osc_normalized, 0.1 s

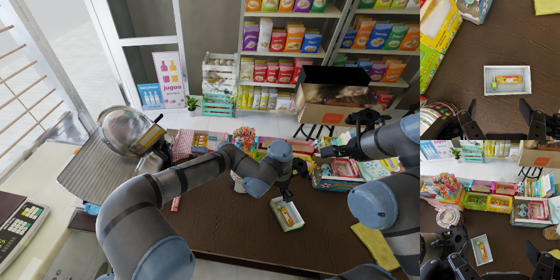R 371 -393 425, 49 3 -87, 0 -100 -3, 88. L 376 -272 175, 7 -25 -97, -96 -29 0, 73. Camera -68 0 957, 69 4 -72, 3 -100 -2

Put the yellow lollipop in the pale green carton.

[0.000, 0.000, 0.000, 0.000, 0.000, 0.000, -1.00, 0.001, -0.002, -0.002, 0.000, 0.000, 0.000, -1.00]
